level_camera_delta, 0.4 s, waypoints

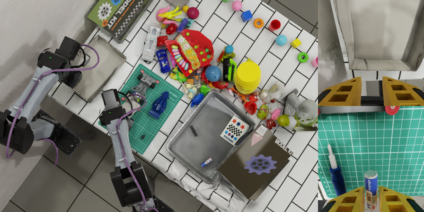R -129 1374 67, 0 100 -3, 83 -2 -56, 12. L -309 1308 234, -1 100 0, 82 1 -58, 20. Camera 1422, 1 100 10, 100 -1 0

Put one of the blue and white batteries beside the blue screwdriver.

R492510510503501501488 L500500500500500500499
